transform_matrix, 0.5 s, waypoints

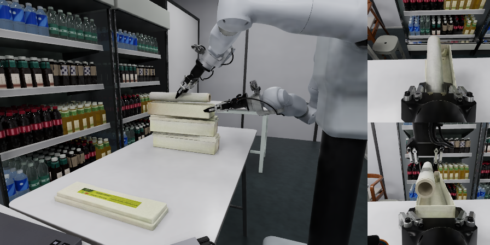R 504 -71 197, 96 -5 -26, -5 -100 0, 79. L 635 -58 257, 63 -3 -77, -6 -100 0, 42. Camera 250 886 353, 35 -91 -21, -93 -36 -1
right matrix: 0.261 -0.048 0.964 0.504 -0.013 -0.999 -0.046 -0.071 0.965 0.000 -0.261 0.197; gripper: 0.079
left matrix: 0.773 -0.060 0.632 0.635 -0.049 -0.998 -0.034 -0.058 0.633 -0.005 -0.774 0.257; gripper: 0.042

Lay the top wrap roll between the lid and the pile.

right matrix: 0.261 -0.048 0.964 0.504 -0.013 -0.999 -0.046 -0.071 0.965 -0.001 -0.261 0.197; gripper: 0.039
left matrix: 0.768 -0.060 0.638 0.628 -0.049 -0.998 -0.036 0.055 0.639 -0.004 -0.769 0.238; gripper: 0.000
